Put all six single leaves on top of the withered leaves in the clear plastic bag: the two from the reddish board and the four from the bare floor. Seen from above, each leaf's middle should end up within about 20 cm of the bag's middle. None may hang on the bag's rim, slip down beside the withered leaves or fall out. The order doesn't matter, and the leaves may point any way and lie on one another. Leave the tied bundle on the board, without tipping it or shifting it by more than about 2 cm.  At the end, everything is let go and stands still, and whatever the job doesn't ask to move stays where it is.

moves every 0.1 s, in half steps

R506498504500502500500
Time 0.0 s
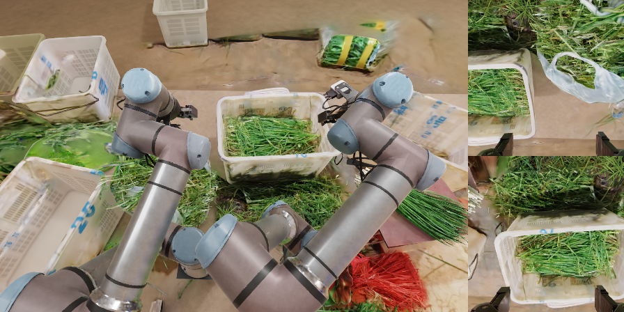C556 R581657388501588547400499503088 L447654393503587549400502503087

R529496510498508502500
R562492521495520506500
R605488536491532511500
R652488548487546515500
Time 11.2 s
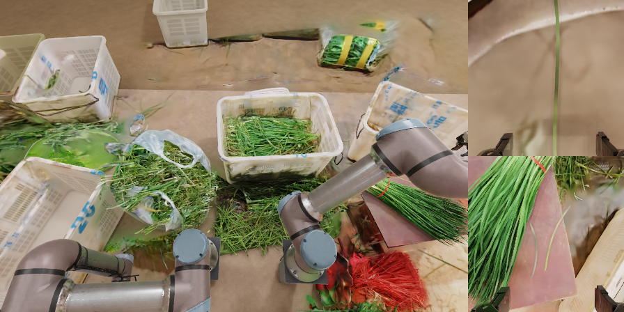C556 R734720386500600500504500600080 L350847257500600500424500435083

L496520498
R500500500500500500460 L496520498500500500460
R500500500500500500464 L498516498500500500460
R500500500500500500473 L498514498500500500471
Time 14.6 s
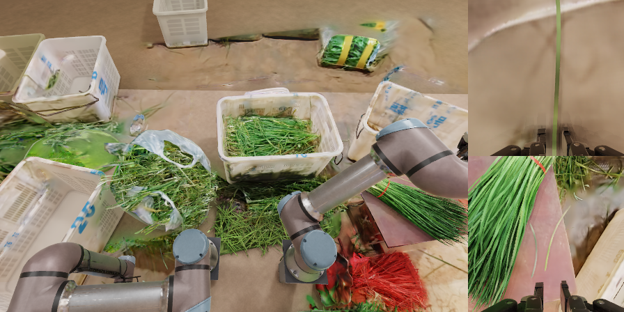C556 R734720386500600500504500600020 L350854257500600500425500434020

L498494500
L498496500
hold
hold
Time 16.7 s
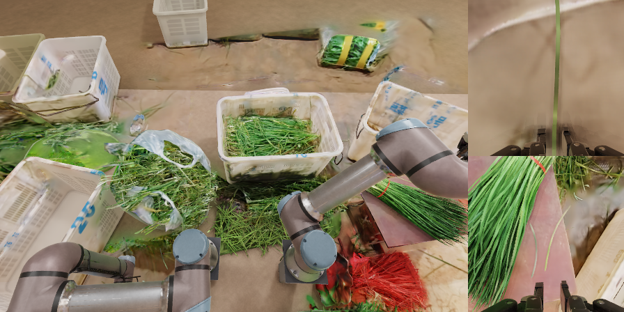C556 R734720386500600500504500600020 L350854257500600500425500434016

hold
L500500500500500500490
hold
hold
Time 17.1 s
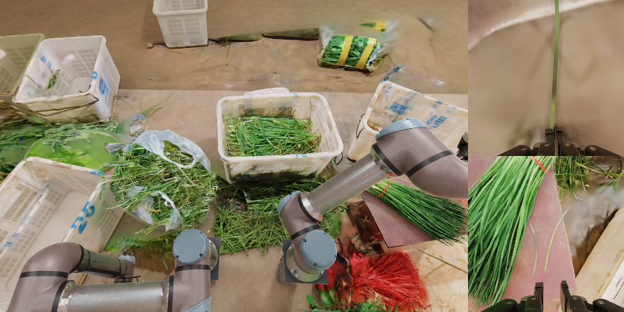C556 R734720386500600500504500600020 L350854257500600500425500434004

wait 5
L500496500
L500492500
L501490512
L500488524
L498488524
L500480520
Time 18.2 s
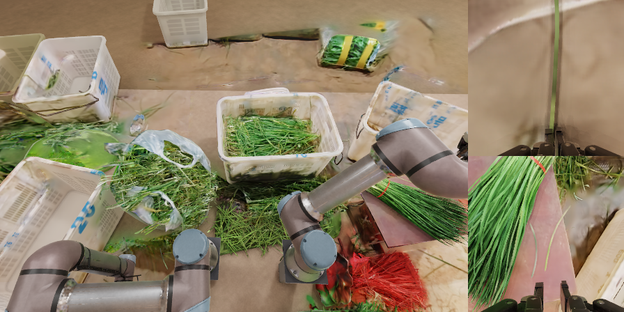C556 R734720386500600500504500600020 L350853258500600500425501434004

L501470514
L501460510
L503454508
L502450506
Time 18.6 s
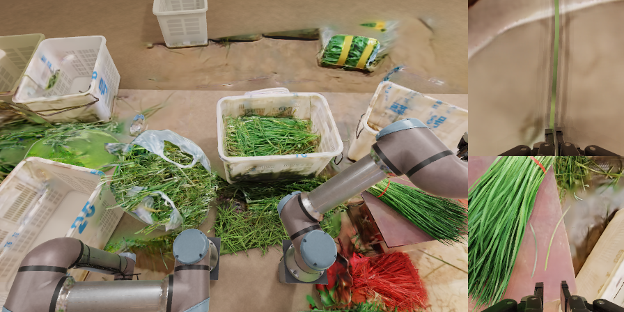C556 R734720386500600500504500600020 L350850260500600500425500434004

L504450506
L504448506
L502460504
L502458504
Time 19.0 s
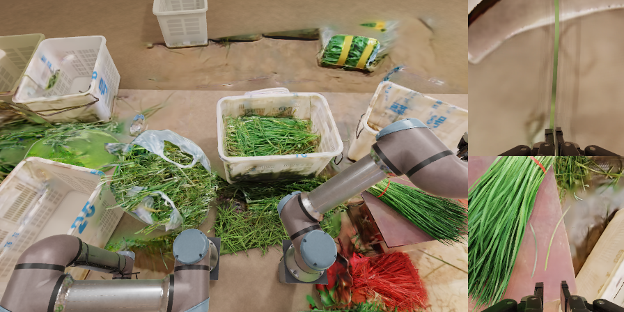C556 R734720386500600500504500600020 L351844260500600500425500434004

L502458504
L504454506
L504452506
L504450506
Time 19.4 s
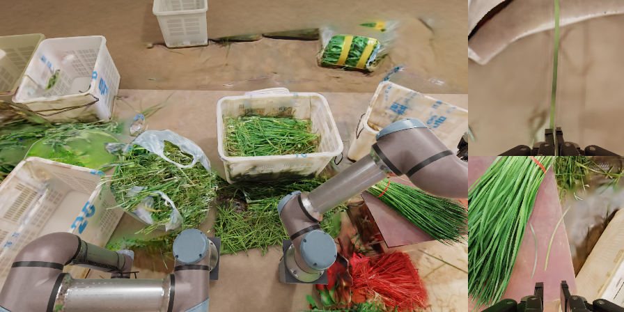C556 R734720386500600500504500600020 L351839261500600500425500434004

L504450506
L504448506
L504460504
L502472504
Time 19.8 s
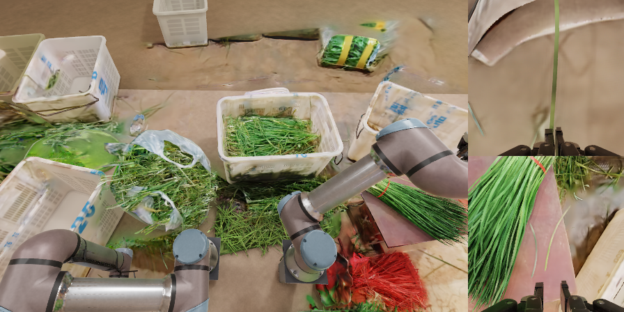C556 R734720386500600500504500600020 L352833261500600500425500434004

L502482502
L500490502
L500494500
L500496500
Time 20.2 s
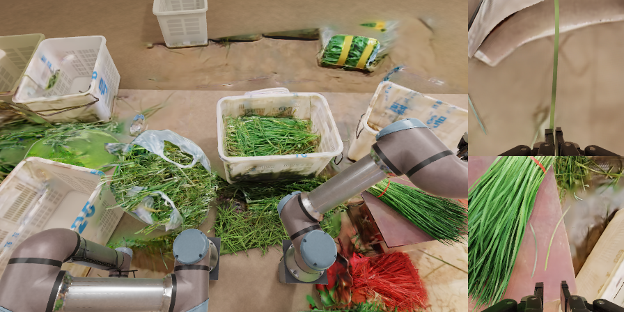C556 R734720386500600500504500600020 L352832262500600500425500434004

hold
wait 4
L496496504
L491480511500506500495
L480456526500512500495
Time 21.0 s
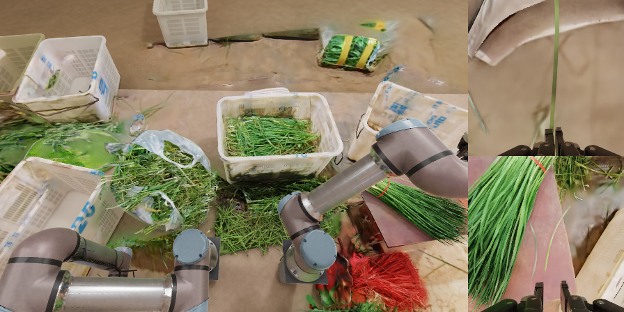C556 R734720386500600500504500600020 L352831262500600500424500435004

L469426541500520500495
L463394559500528500495
L460362577500536500495
L464334595500542500495
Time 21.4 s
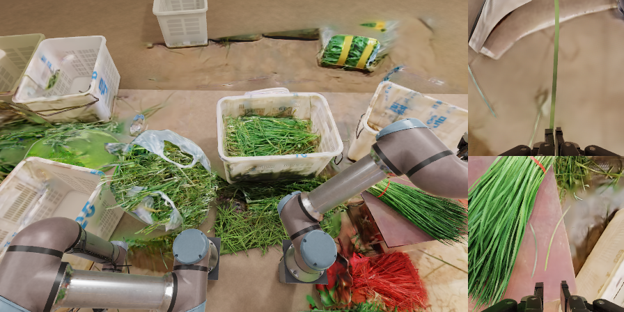C556 R734720386500600500504500600020 L347819268500600500418500443004

L473312609500548500495
L488294619500554500495
L506282626500560500495
L529276630500564500495
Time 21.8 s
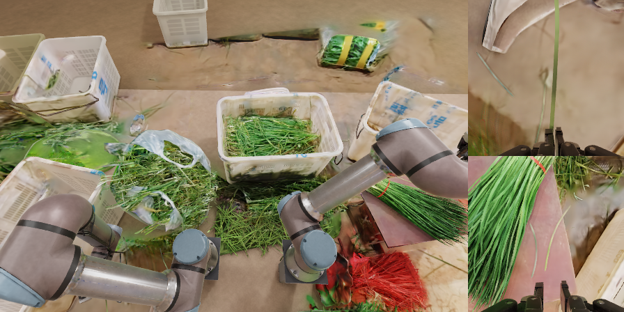C556 R734720386500600500504500600020 L345795282500600500407500462004

L532328598500550500495
L550332596500550500495
L570334591500552500495
L592328591500558500495
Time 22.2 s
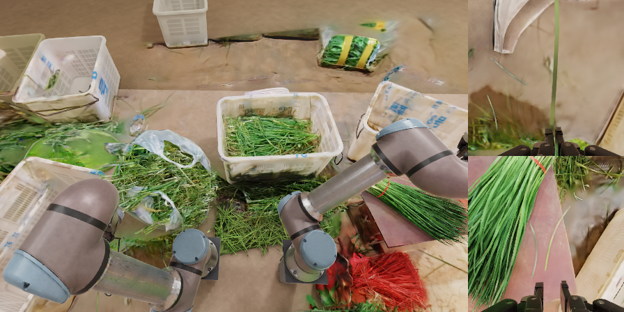C556 R734720386500600500504500600020 L350773295500600500401500484004

L611326585500562500495
L627338576500564500495
L635354561500564500495
L636376547500562500495
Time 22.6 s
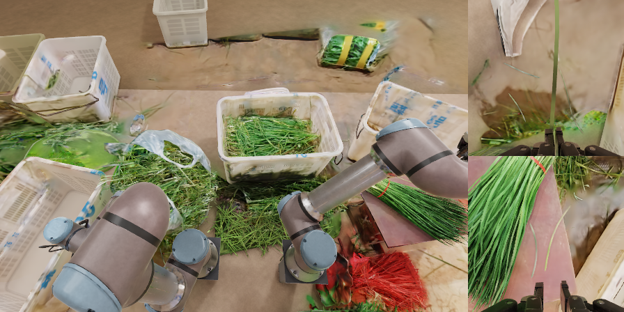C556 R734720386500600500504500600020 L364753305500600500400500510004

L633396531500558500495
L624416520500552500495
L611436509500546500495
L596452502500540500495
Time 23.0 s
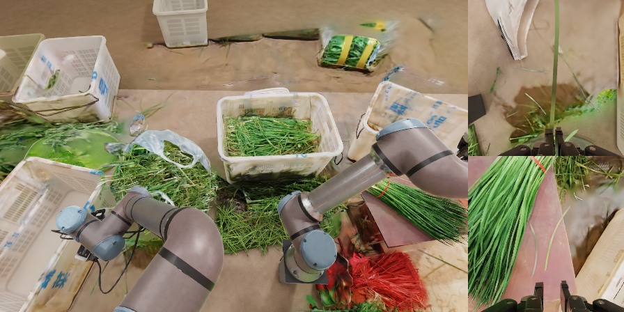C556 R734720386500600500504500600020 L379741308500600500405500532004

L576466500500532500495
L556478497500524500495
L536488499500514500495
L520494498500508500495
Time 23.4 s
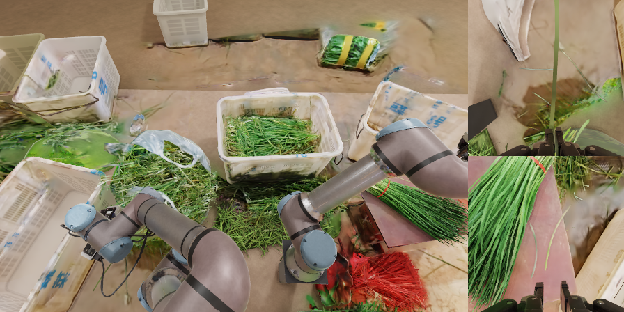C556 R734720386500600500504500600020 L387738308500600500409500542004

L510498499
L504500500
hold
hold
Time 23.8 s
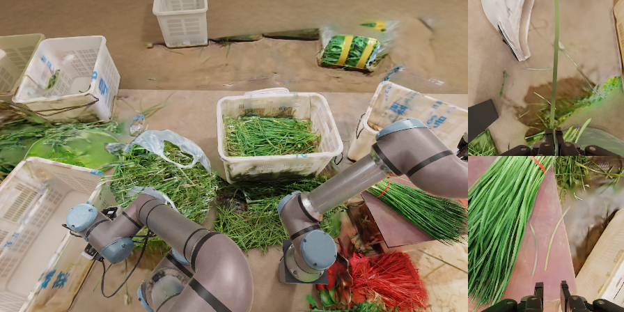C556 R734720386500600500504500600020 L388738308500600500410500543004

hold
L495502512500506502495
L481504544500520504495
L466506595503542510495
L452510656507566515495
L450514721510590521495
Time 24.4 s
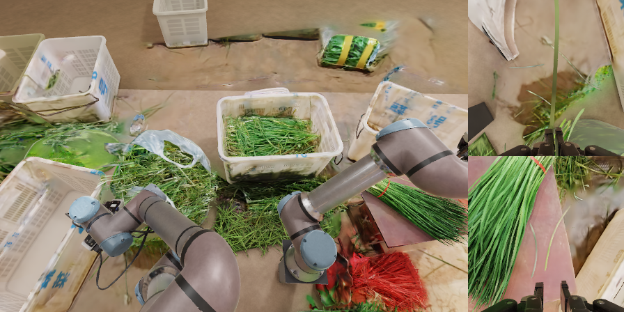C556 R734720386500600500504500600020 L385739317497600502417497556004

L464520774514608527495
L478516726512588521495
L504520750514596523495
L533524764514600523495
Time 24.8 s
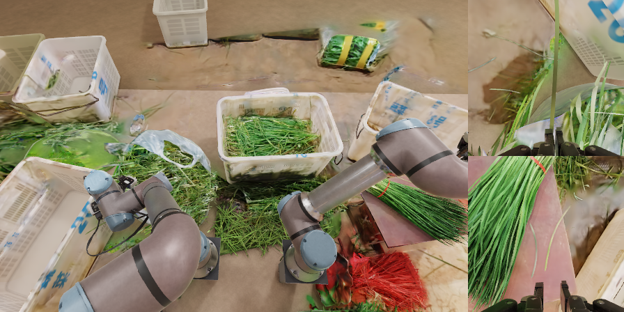C556 R734720386500600500504500600020 L381741347490599510447486584004

L535520712512580519495
L558524724514584521495
L578524714514582519495
L586524700514578519495
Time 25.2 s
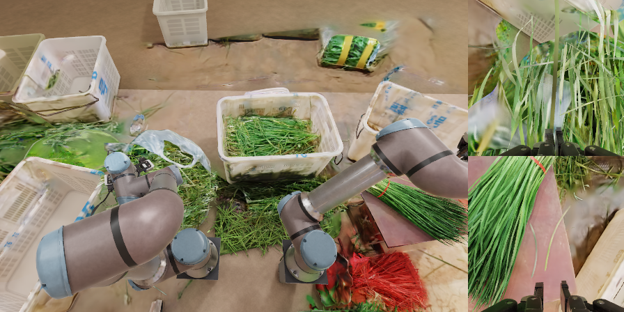C556 R734720386500600500504500600020 L387744374487597519482479596004

L577520662511564515495
L557514612509542511495
L536508567504526506495
L519504537502512504495
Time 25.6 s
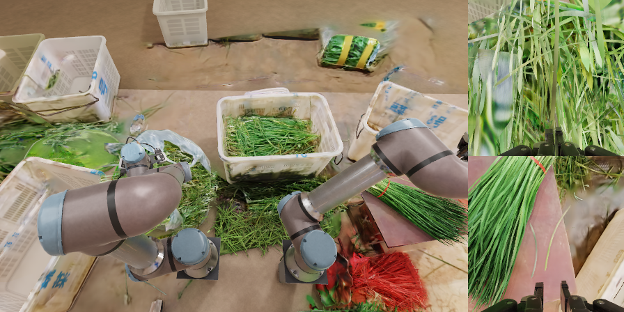C556 R734720386500600500504500600020 L395746389487596526504475597004

L508500519502506502495
L503500510
L500498506
L498498504
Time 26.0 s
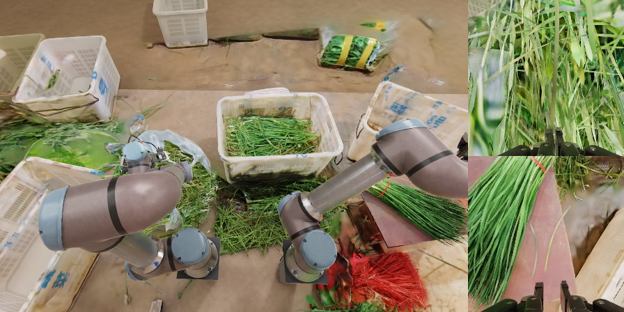C556 R734720386500600500504500600020 L396746391487596526506474596004

hold
hold
hold
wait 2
L500504498500500500515
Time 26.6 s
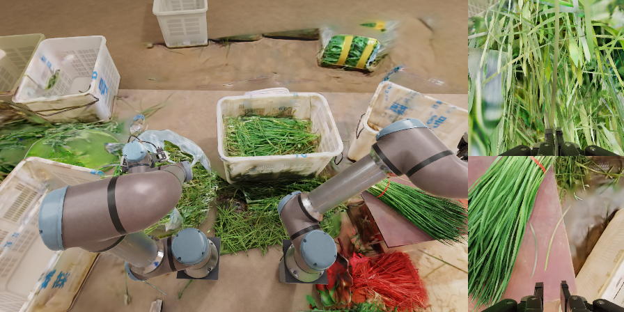C556 R734720386500600500504500600020 L396746391487595527506474596004

L500506498500500500515
L500506498500500500515
L500504498498500500515
L502504498498500500512
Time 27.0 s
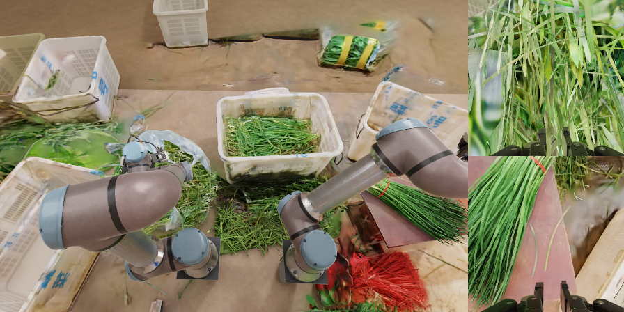C556 R734720386500600500504500600020 L396746391487595527506474596019

hold
hold
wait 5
L495498492
L484494473496504500500
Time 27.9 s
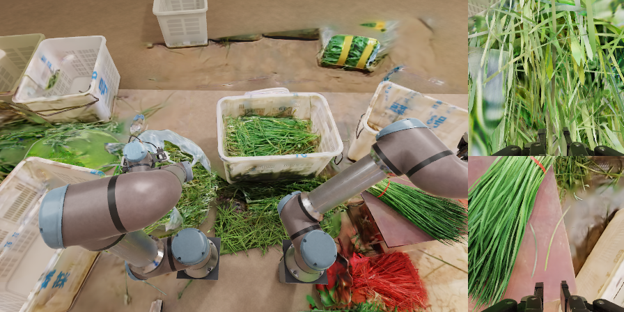C556 R734720386500600500504500600020 L396747391487596526506475597019

L469490444492508503500
L454484405486516503500
L443478368480522502500
L440474332476528502500
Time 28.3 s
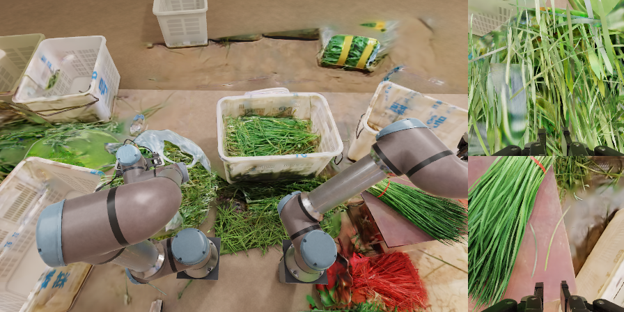C556 R734720386500600500504500600020 L391745381487597522512480597019

L442472304472532498500
L452472283470534496500
L467472272471536492500
L485472268473538490500
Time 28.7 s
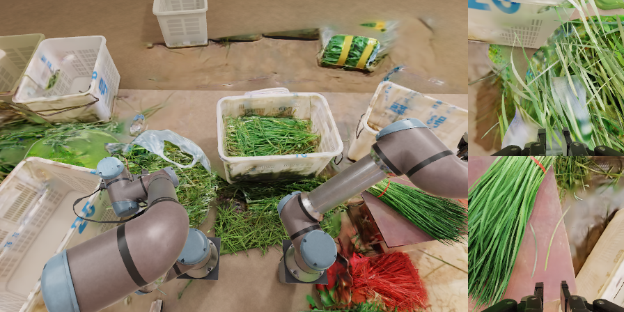C556 R734720386500600500504500600020 L384742357490599511525492596019

L502476275475536488500
L517478292479534486500
L527482317483530485500
L532486351487526487500
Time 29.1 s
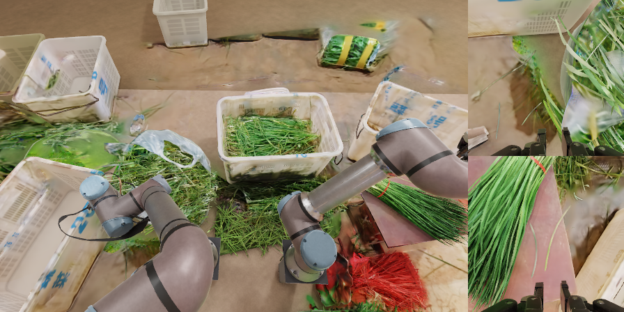C556 R734720386500600500504500600020 L385739331496600503538499592019

L527490391491518491500
L520494430495512492500
L513498459498508496500
L508500477
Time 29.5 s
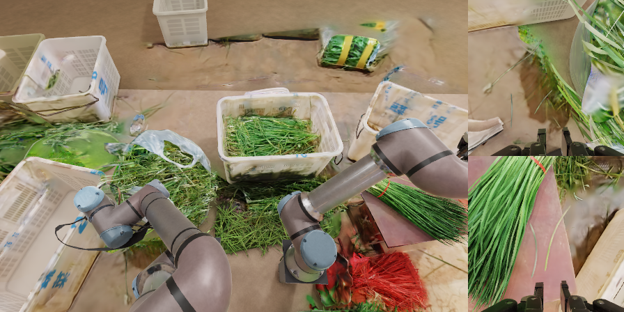C556 R734720386500600500504500600020 L388738321500600500544500590019

L505500488
L504500494
hold
hold
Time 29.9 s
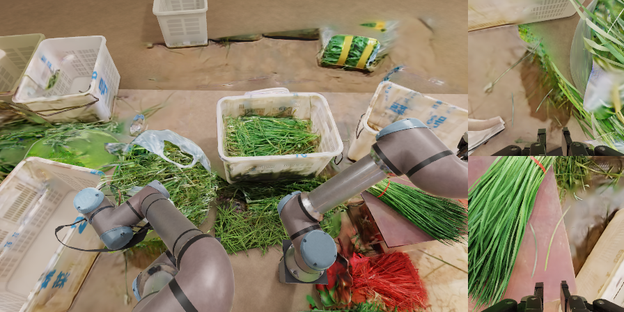C556 R734720386500600500504500600020 L388738320500600500545500589019

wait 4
L496502502
L490508505
L481516508
L469526511
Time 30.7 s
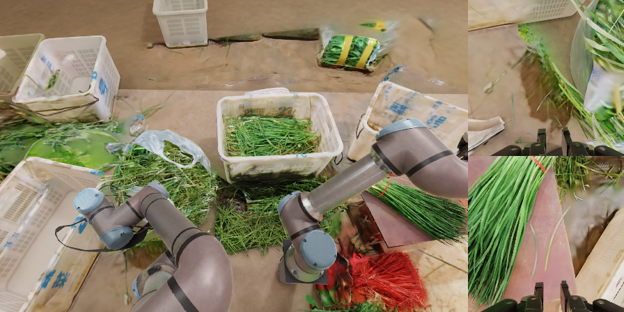C556 R734720386500600500504500600020 L388739320500600500545500589019

L455538514
L441550517
L429566516
L421582512
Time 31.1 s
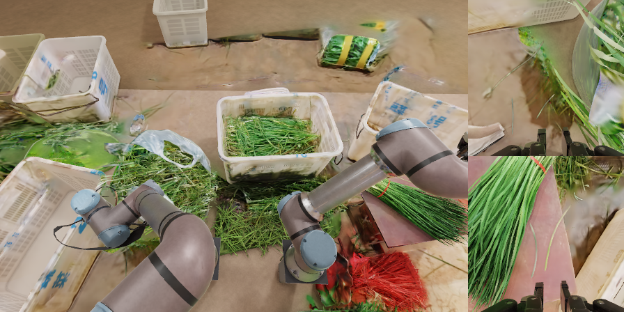C556 R734720386500600500504500600020 L381745322500600500545500589019

L412600507
L408618501
L407636491
L410654479
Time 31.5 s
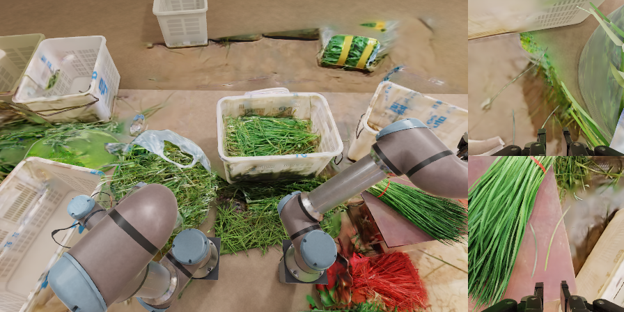C556 R734720386500600500504500600020 L371758322500600500545500589019

L417672467
L426686452
L441698439
L456708425
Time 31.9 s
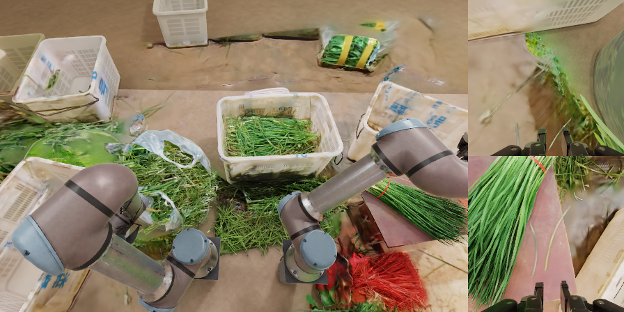C556 R734720386500600500504500600020 L362779317500600500545500589019

L475714414
L496716404
L518714396
L537708393
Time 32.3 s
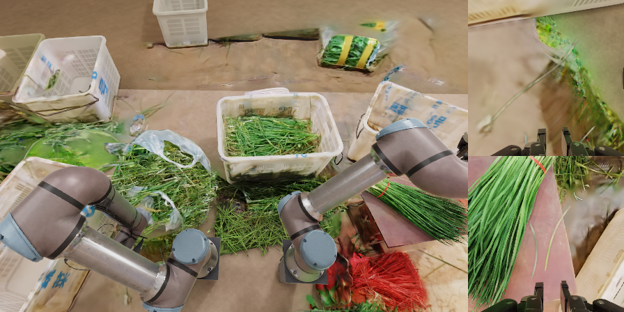C556 R734720386500600500504500600020 L360805306500600500545500589019

L557700391
L574688392
L588674397
L596656402
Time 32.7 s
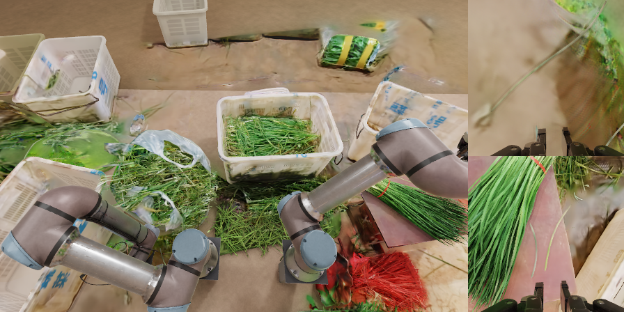C556 R734720386500600500504500600020 L368828293500600500545500589019

L601638412
L600618422
L597600432
L586582445
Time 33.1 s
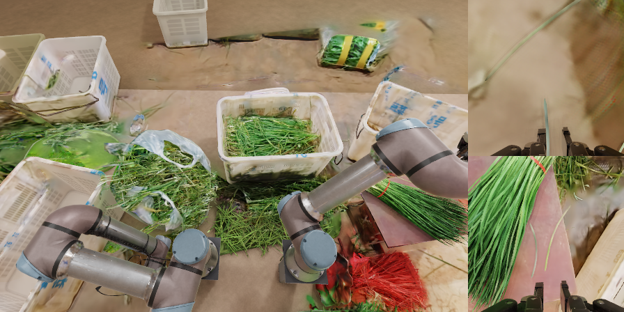C556 R734720386500600500504500600020 L379843283500600500545500589019

L571564456
L552544470
L535528481
L519516490
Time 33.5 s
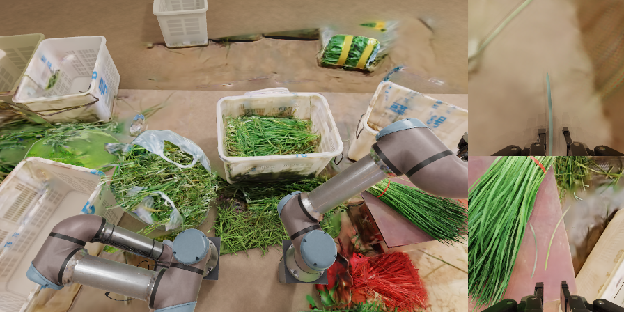C556 R734720386500600500504500600020 L387849279500600500545500589019

L510508495
L504506498
hold
hold
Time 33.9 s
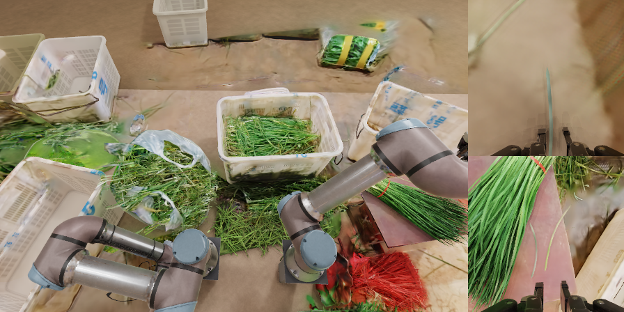C556 R734720386500600500504500600020 L388850279500600500545500589019

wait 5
L500502500
L500504498
L500508498
L500510498
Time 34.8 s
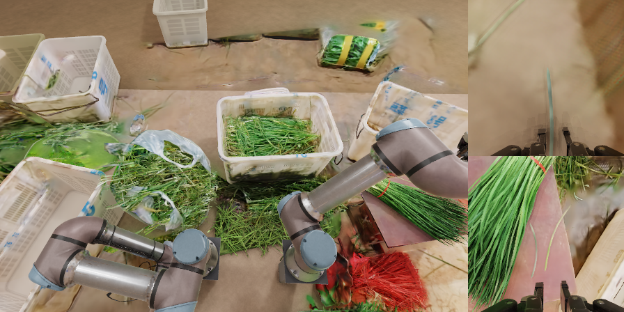C556 R734720386500600500504500600020 L387851278500600500545500589019

L500510498
L500510498
L500508498
L500508498
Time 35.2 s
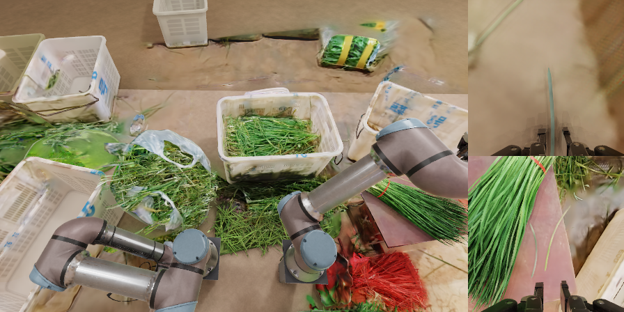C556 R734720386500600500504500600020 L387852278500600500545500589019

L500508498
L502508498
L502508498
L502508500
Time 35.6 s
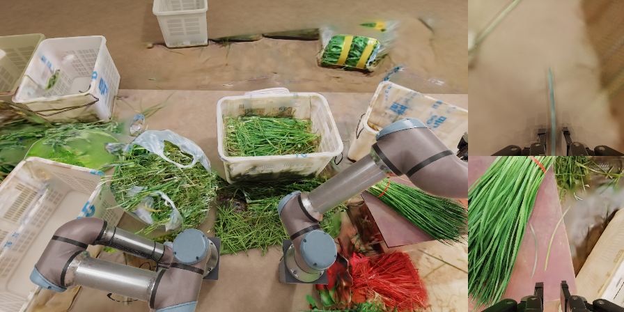C556 R734720386500600500504500600020 L387853278500600500545500589019

L502508500
L500508500
L500508500
L500506500
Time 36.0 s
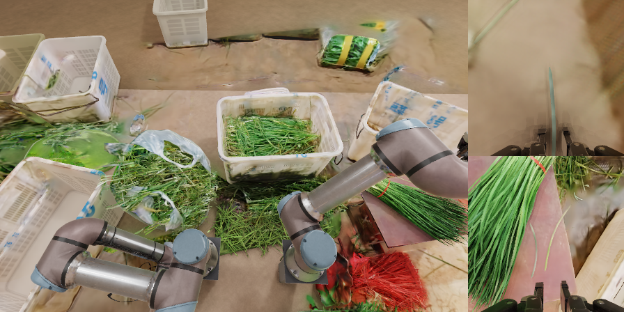C556 R734720386500600500504500600020 L387854278500600500545500589019

L502506500
hold
hold
hold
